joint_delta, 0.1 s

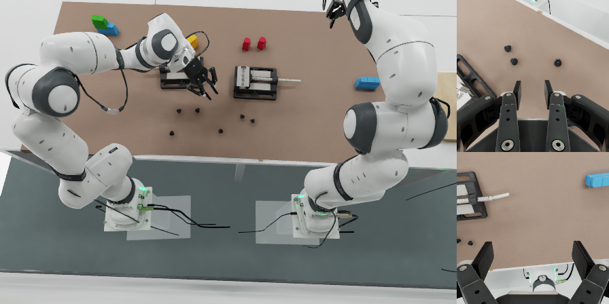R joints 0 -2 -1 -92 -1 86 7, 527 -405 353, -8 -1 -100, -12 -99 2, 88. L joints 44 22 -77 -126 -27 119 125, 379 53 121, -46 -55 -69, -69 72 -12, 34. Camera -206 -27 1177, 31 0 -95, 4 -100 1

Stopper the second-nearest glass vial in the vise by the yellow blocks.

L647443324326298639532499
